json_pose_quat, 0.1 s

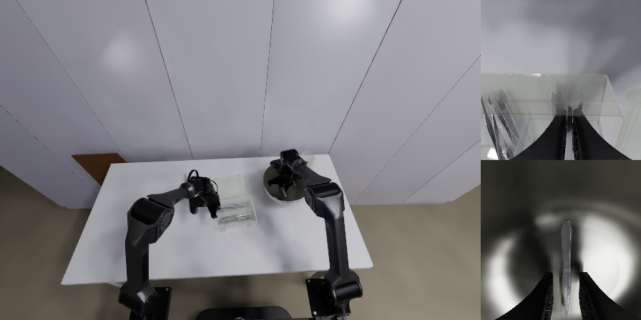R 442 -222 20, -9 -2 -100, 21 -98 0, 20. L 354 92 28, 2 -24 -97, 99 15 -2, 4. Camera -85 -7 913, 62 -1 -78, -4 -100 -1
{"right": {"position": [0.442, -0.222, 0.020], "rotation": [0.004, 0.993, 0.108, -0.045], "gripper": 0.020}, "left": {"position": [0.354, 0.092, 0.028], "rotation": [0.084, 0.645, 0.755, -0.086], "gripper": 0.004}}

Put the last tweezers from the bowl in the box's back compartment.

{"right": {"position": [0.441, -0.222, 0.010], "rotation": [0.007, 0.993, 0.108, -0.042]}, "left": {"position": [0.354, 0.092, 0.026], "rotation": [0.083, 0.649, 0.751, -0.085], "gripper": 0.000}}
